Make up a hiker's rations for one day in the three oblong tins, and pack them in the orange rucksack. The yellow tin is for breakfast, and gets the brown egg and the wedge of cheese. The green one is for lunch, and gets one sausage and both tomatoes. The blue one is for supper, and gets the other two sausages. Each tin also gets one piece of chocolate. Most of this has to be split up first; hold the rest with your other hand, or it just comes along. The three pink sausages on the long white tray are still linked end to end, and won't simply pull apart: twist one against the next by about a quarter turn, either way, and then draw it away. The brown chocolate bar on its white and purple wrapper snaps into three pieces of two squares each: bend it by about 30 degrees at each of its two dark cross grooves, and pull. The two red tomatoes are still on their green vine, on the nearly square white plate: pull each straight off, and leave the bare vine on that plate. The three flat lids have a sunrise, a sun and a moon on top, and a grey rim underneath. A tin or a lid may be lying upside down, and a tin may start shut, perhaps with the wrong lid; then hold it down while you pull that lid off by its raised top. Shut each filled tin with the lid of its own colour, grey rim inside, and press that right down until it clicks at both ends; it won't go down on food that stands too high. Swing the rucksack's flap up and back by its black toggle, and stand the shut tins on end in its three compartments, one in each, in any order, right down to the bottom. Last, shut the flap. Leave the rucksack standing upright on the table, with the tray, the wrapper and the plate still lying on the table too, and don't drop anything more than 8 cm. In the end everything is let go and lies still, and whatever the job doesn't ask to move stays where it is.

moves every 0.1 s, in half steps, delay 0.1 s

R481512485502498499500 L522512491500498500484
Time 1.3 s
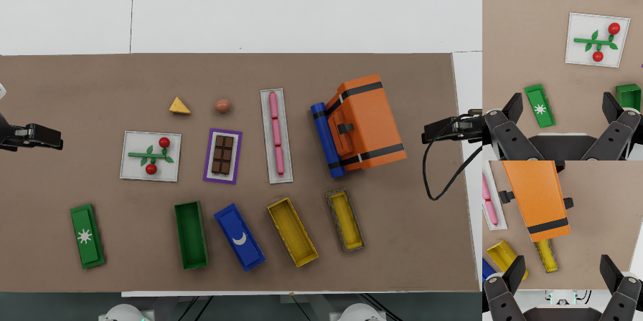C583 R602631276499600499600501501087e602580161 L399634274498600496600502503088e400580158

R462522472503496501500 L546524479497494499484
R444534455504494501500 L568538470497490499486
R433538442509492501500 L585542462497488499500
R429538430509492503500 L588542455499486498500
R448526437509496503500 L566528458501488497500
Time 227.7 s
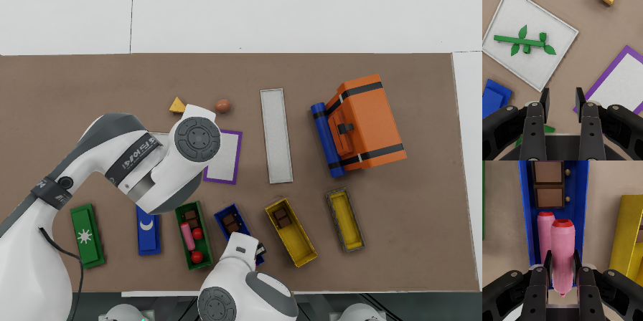C583 R505703209513599508587485548025e585579150 L461680277473596507585520549033e410589178

R494538502
R495540504
R496538506
R496534506
R494528506
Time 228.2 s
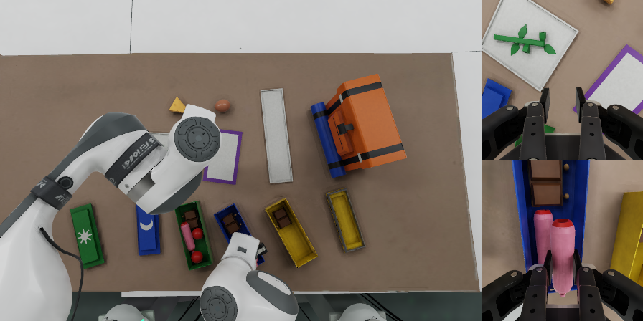C583 R506705209513599509586484548025e585579151 L462680277473596507585520549033e410589178

R494524506
R492522507
R492522507
R492522507
R496520506
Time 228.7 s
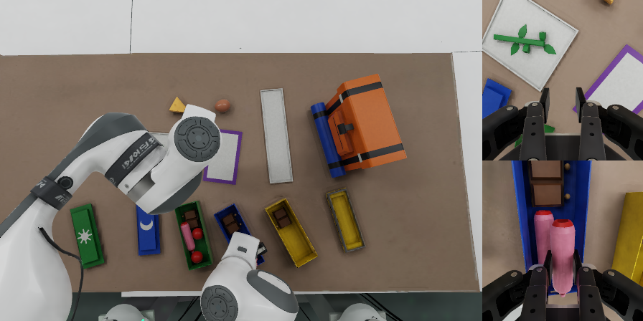C583 R506706209513599509587485548025e585580152 L462680277473596507585520549033e410589178

R497516505
R499508503
hold
R498496501
R498494501
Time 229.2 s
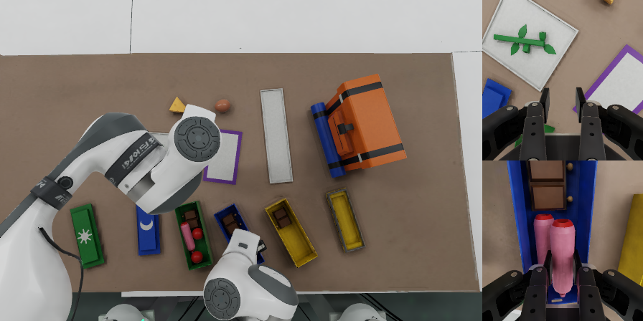C583 R506709209512599507587486547025e584580154 L462680277473596507585520549033e409589178

R498494501
R498494501
R498494501
R498494501
R500494500
R500494500
R502496499
R501496497
R501496497
R501496497
R503496497
R504498499
R504498499
R504498499
R504498499
R504500499500500500514 L496506520499508498540
R503500497500500500506 L491512538497518497540
R501496497500500500506 L485522566494530494540
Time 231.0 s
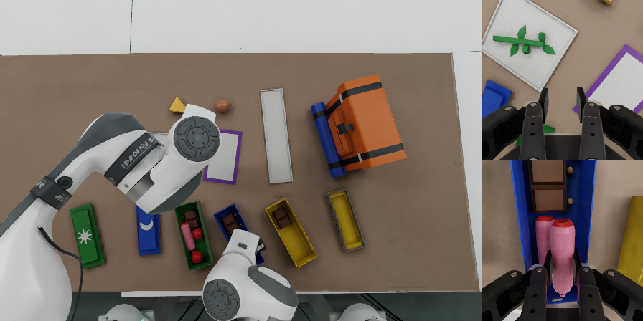C583 R505708210511599508587486547028e584580154 L461680278473596508586520547042e409589178

R501490497 L481532586491536492539
R501490497 L489532577493528492525
R508470499 L493540588491532490512
R515452501 L495544594491538490500
R515454501 L499536582493530492500
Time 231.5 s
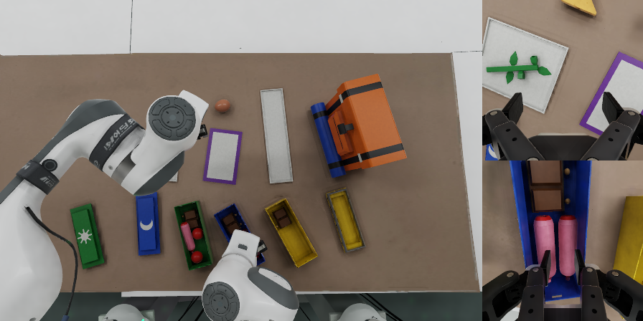C583 R506706210512599509587485547031e585580152 L457683288480598509595517527088e406592183

R530448509 L497538583493528492500
R548446518495498504500 L497540581494530494500
R560448523493498504500 L495540582494532494500
R576456528495500504500 L493544582494532494500
R584464527495500504500 L491548583494530494500
